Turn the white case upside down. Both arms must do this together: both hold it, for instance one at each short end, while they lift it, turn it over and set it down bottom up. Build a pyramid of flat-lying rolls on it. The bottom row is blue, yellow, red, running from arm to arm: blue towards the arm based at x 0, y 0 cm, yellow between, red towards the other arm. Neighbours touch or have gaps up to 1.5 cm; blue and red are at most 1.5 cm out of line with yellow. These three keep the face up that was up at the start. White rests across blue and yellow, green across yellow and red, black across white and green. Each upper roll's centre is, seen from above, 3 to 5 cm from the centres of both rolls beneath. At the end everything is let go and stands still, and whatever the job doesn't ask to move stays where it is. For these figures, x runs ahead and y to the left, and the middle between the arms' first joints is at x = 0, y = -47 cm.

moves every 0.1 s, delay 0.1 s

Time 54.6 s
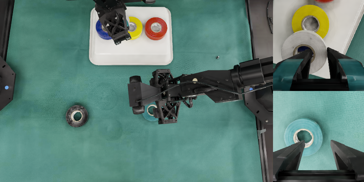C578 R521658275474597499490498600039 L496643329523597508534500406025

L504500506
L502499505
L502498504
L502499503
L501499504
L501499503
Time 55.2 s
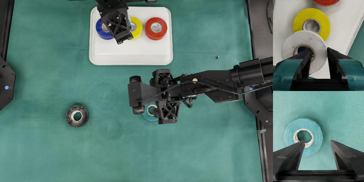C578 R521658274474597499490499600039 L497644330524597509535500406025

L501499502
hold
hold
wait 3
L496505500
L492511500500499500490
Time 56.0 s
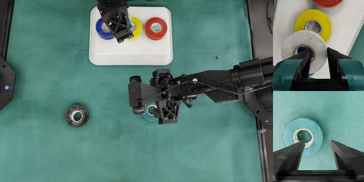C578 R521658274474597499490499600039 L497643331524597509535500406025

R499505500 L492515500
R500511499 L493515499
R499515498 L496514499
R498515499 L497514498
R496513498 L498511499
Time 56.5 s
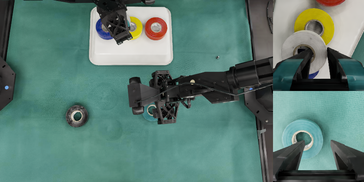C578 R520662274474597499490498600039 L496647332525596510536500407025

R495511498 L498510499
R495506498 L498506499
R495501498 L498504499
R495498498 L497502499
R496498498 L498502499
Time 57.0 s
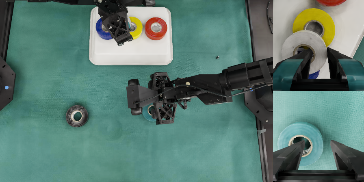C578 R520666274476597499490499600039 L497650332524596510536500407025

R496498498500499501470 L498502499499500501515
R496498498500499501470 L498502499499500501515
R497498499500499501482 L498502499500500501511
R499499499500500500490 L499502499
R498499499500500500490 L499502499
